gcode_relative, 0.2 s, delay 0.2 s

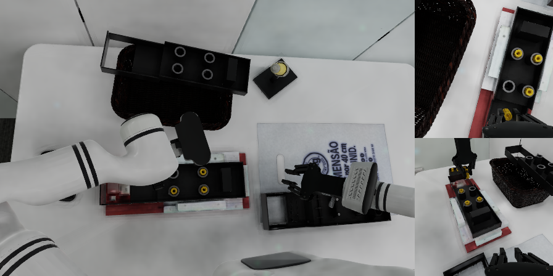R 215 -100 109, 27 65 -71, 92 -39 0, 15. L 235 226 107, 0 0 -100, -96 -27 0, 15. Camera 148 208 858, 22 -14 -97, -4 -99 14

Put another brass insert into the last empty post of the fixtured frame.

T1 G91 G1 X0.0 Y0.0 Z0.0 A0.0 B0.0 C0.0 S16.4
T2 G91 G1 X-0.6 Y-9.9 Z-4.0 A0.0 B0.0 C0.0 S0.0
